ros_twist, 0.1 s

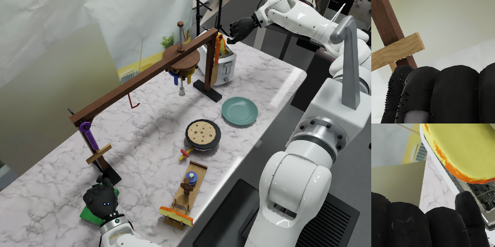R 536 -462 255, 28 -21 -93, -58 -81 1, 34, tips 14 -132 210, 28 -162 197, 12 -122 113, 25 -126 115, 25 -115 98. L 474 449 199, 47 -42 -78, 85 -3 53, 48, tips -25 136 196, -14 191 200, -8 130 109, -4 126 98, 9 126 85. Camera 41 551 1052, 36 -46 -81, -79 -61 0

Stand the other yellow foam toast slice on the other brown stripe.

right_twist: {linear: {x: 0.080, y: 0.024, z: -0.054}, angular: {x: -0.11, y: 0.03, z: 0.42}}
right_gripper: {position: 0.038}
right_thumb: {thumb_x: 0.000, thumb_y: 0.000, thumb_z: 0.000}
right_index: {index_x: 0.000, index_y: 0.000, index_z: 0.000}
right_middle: {middle_x: 0.000, middle_y: 0.000, middle_z: 0.000}
right_ring: {ring_x: 0.000, ring_y: 0.000, ring_z: 0.000}
right_little: {little_x: 0.000, little_y: 0.000, little_z: 0.000}
left_twist: {linear: {x: 0.000, y: 0.000, z: 0.000}, angular: {x: 0.00, y: 0.00, z: 0.00}}
left_gripper: {position: 0.047}
left_thumb: {thumb_x: 0.000, thumb_y: 0.000, thumb_z: 0.000}
left_index: {index_x: 0.000, index_y: 0.000, index_z: 0.000}
left_middle: {middle_x: 0.000, middle_y: 0.000, middle_z: 0.000}
left_ring: {ring_x: 0.000, ring_y: 0.000, ring_z: 0.000}
left_little: {little_x: 0.000, little_y: 0.000, little_z: 0.000}
